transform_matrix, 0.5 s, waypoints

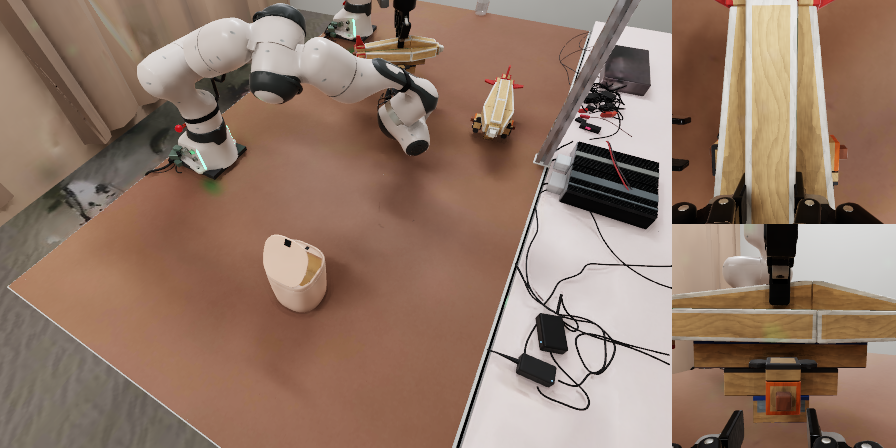R 448 -7 129, -51 86 0, 86 51 3, 48. L 388 89 227, -2 -1 -100, -59 81 0, 32. Camera 861 -1146 848, -33 52 -78, 87 50 -3
right matrix: -0.024 0.862 -0.507 0.448 -0.020 0.506 0.862 -0.007 1.000 0.030 0.005 0.129; gripper: 0.048
left matrix: -0.810 -0.586 -0.017 0.388 -0.586 0.810 -0.014 0.089 0.022 -0.002 -1.000 0.227; gripper: 0.032

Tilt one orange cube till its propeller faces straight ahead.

right matrix: -0.014 0.862 -0.507 0.448 -0.013 0.507 0.862 -0.007 1.000 0.019 0.004 0.129
left matrix: -0.852 -0.523 -0.026 0.389 -0.522 0.853 -0.010 0.088 0.028 0.005 -1.000 0.225; gripper: 0.000
